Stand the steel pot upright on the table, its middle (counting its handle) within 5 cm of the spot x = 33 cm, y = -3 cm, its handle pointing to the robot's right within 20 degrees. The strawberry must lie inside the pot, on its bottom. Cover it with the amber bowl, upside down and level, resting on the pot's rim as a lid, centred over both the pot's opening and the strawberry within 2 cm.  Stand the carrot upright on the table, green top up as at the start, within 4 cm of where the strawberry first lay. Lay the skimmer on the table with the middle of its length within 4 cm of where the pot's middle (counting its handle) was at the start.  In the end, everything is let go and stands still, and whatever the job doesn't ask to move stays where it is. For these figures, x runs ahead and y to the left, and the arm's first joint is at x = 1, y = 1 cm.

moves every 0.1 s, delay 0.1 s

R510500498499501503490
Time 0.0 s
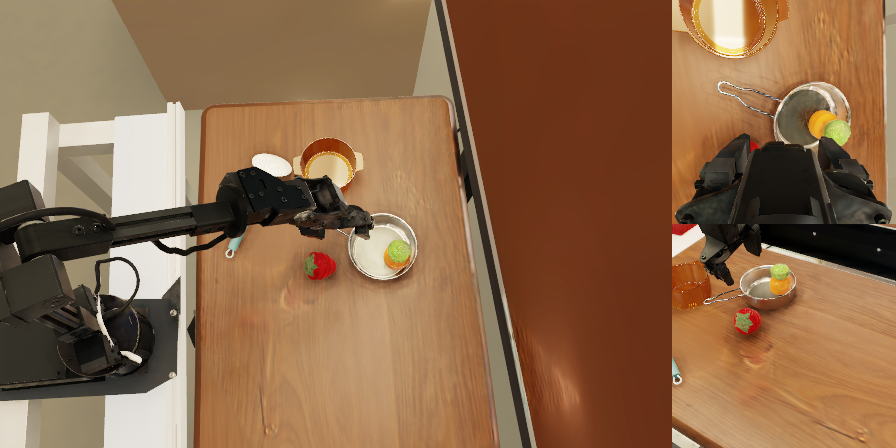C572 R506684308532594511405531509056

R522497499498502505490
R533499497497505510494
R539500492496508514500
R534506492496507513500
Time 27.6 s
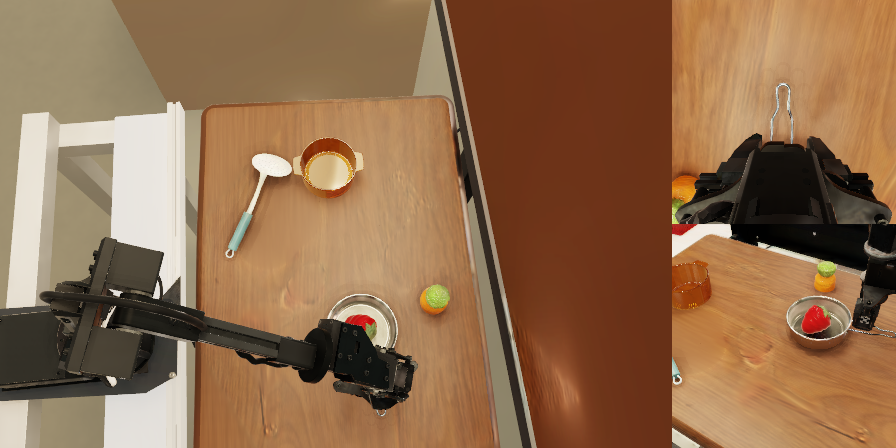C572 R509694262499600499596501529038

R467495545499452501500
R467497545500450500500
R470498542500450500500
R471499539499451500500
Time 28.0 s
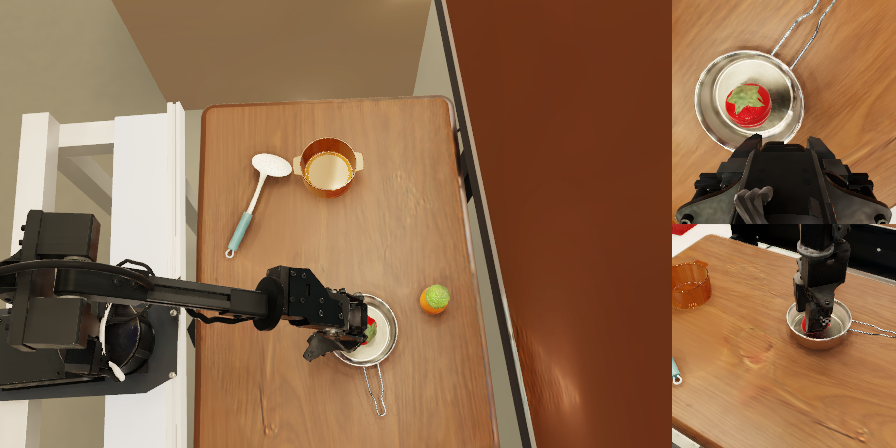C572 R496692277498600498551502586038

R472500538499450500500
R472499538500450500500
R471499537500450500500
R470499538500450500500
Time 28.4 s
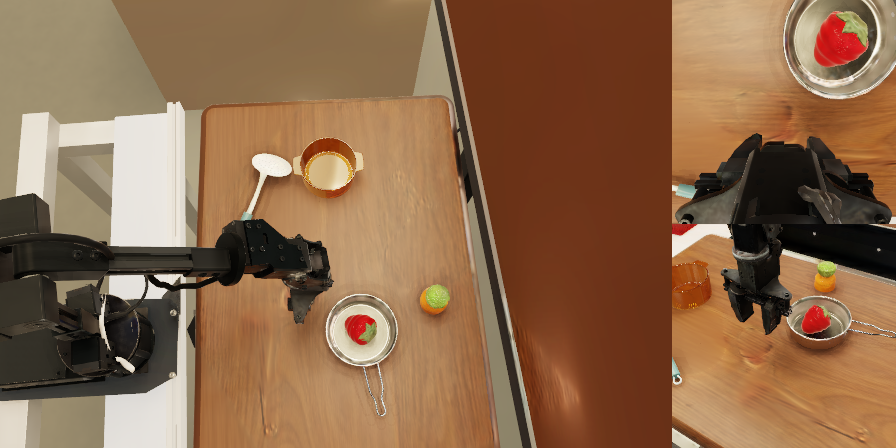C572 R488692290500600498482502598038

R469500539500450500500
R467501541500451500500
R465502542500452500500
R468504538500461500500
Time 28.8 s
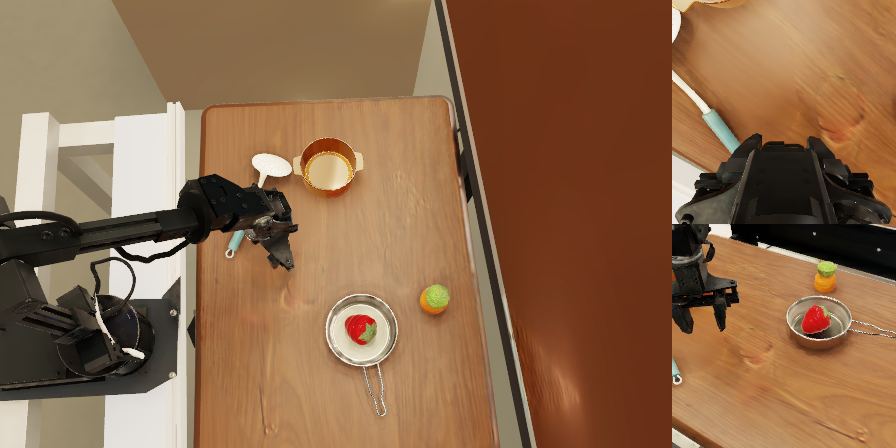C572 R479692304501600498429502570038

R470506533500470500500
R480507521500481501500
R488508510499489501500
R494505504499495501500
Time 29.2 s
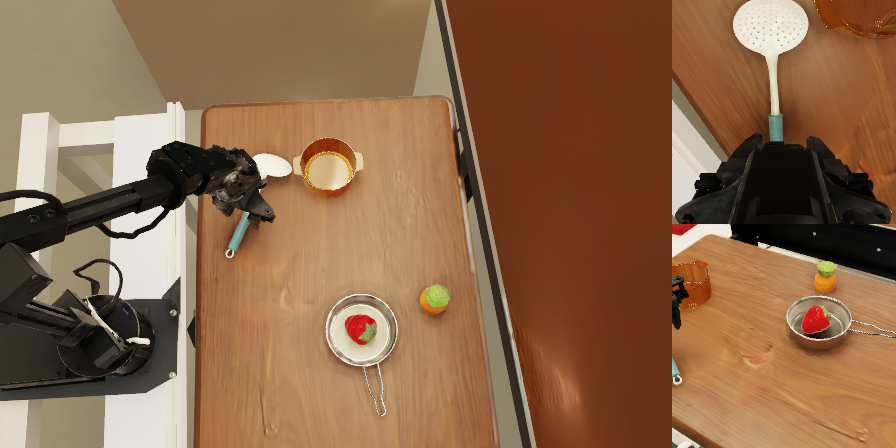C572 R472693315503600501409503542038

R495504501
R496502500
R497501500
R497501500
R497501500
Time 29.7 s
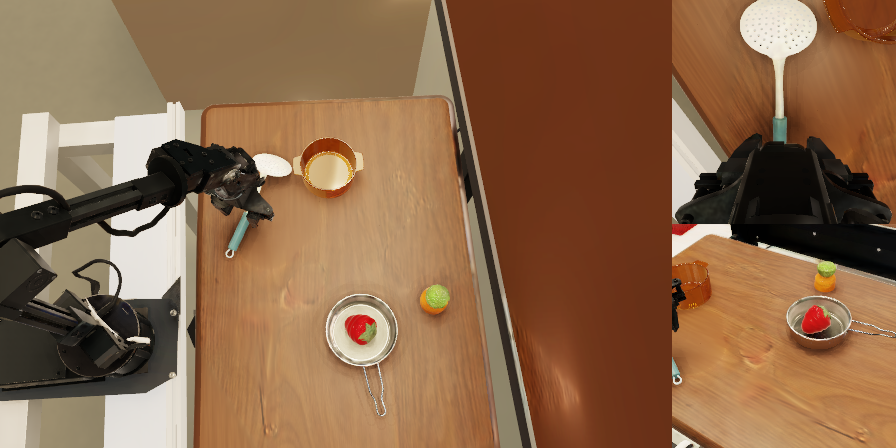C572 R471693316503600500408503540038

R497501500
R498501500
hold
hold
